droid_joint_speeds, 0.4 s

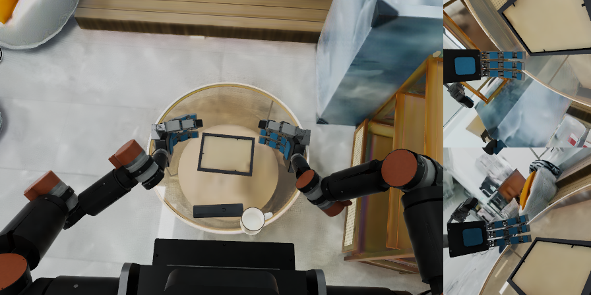R joints -10 92 121 81 25 -51 56, 551 -115 166, 21 98 7, -16 -4 99, 142, tips -101 -34 149, -163 -199 128, -134 -218 126, -107 -239 121. L joints -134 -87 -36 84 2 -81 33, 556 100 160, 15 -99 -2, 29 6 -96, 145, tips -104 36 147, -158 206 126, -127 221 126, -96 236 126. Camera 57 -5 1236, 37 2 -93, 3 -100 -1

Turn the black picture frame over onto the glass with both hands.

[-0.02, 0.00, 0.00, -0.02, -0.01, 0.00, 0.01, 0.00, 0.000, 0.000, 0.000, 0.000, 0.000, 0.000, 0.000, 0.000, 0.000, 0.000, 0.000, 0.000, 0.00, 0.00, 0.00, 0.00, 0.00, 0.00, 0.00, 0.00, 0.000, 0.000, 0.000, 0.000, 0.000, 0.000, 0.000, 0.000, 0.000, 0.000, 0.000, 0.000]
